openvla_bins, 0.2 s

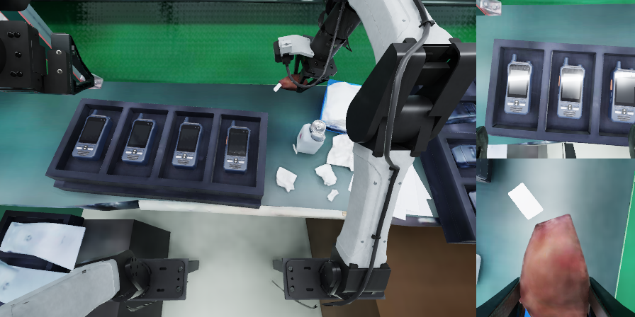R 155 -196 565, -28 42 86, -8 -91 42, 43. L -262 -112 310, -2 -9 100, 100 1 2, 98. Camera 546, 1 -40 -92

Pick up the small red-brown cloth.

130 128 102 127 139 154 0 128 128 128 128 128 128 255
